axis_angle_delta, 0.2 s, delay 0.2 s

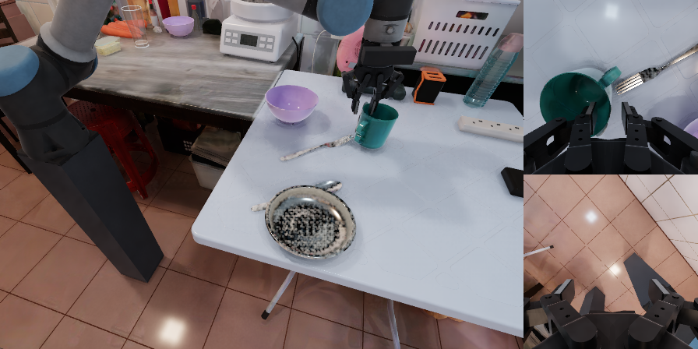R 324 -247 302, 0 -1 -100, -68 -74 1, 85. L 766 483 107, 7 -1 -100, -98 -17 -6, 30. Camera 677 -130 439, -18 67 -72, 96 28 2

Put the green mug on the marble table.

right position: 0.0 0.0 0.0
left position: 0.1 -0.2 -1.0; rotation: 0.42 -0.84 -0.34 0.1; gripper: 0.0
